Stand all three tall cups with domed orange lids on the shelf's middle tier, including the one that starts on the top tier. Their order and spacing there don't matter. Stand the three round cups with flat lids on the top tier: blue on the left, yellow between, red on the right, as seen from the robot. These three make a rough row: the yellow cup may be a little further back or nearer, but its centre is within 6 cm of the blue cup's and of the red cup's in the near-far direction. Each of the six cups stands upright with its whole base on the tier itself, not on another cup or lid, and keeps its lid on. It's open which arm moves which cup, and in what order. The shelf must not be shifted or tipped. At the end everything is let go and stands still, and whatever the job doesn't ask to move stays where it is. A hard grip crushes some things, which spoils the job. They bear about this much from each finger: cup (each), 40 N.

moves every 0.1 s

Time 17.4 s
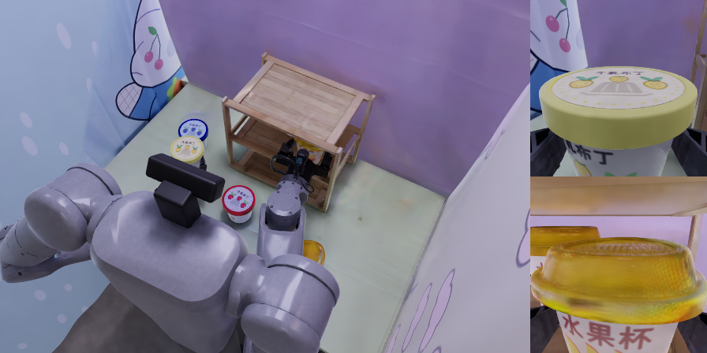C556 R538725434535510593593500465081e509722295 L451745438508515599600500492074e380705343

R494503488 L518467492
R490503476 L517467492501502500500
R487505468 L519468492
R488506466 L519469491500503499500
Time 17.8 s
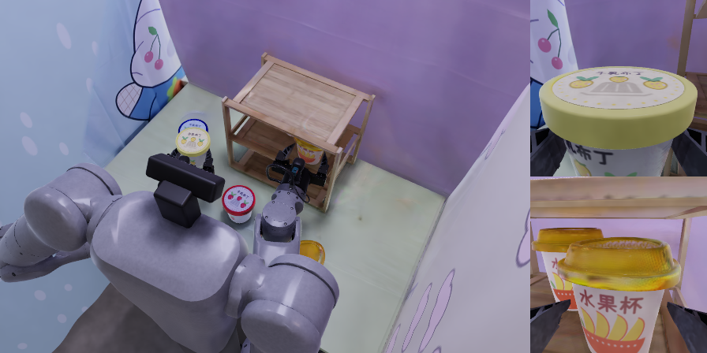C556 R535724425535510593593501464081e508721287 L457732435510514598599501490074e380705343

R490509465499498500500 L521468491500503498500
R492511464 L521468491
R494515464498497500500 L522468491501502499500
R496515464498497500500 L522468492501503499500
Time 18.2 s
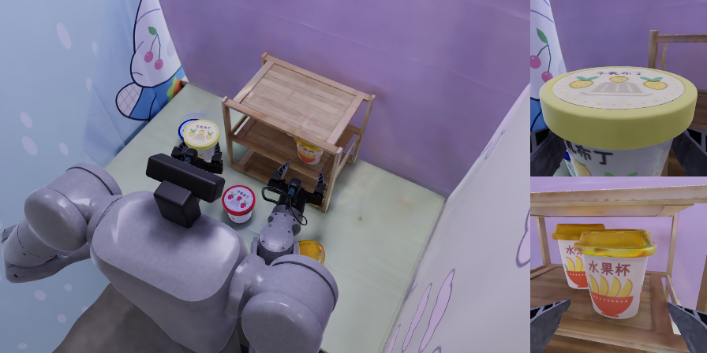C556 R532726412533509594594501467081e508718273 L465721432513514598599501487074e382707343

R498515463498497500500 L522468492500503498500
R498515463498498500500 L522468492500503498500
R498514464 L523468493500503498500
R497514464 L524468494
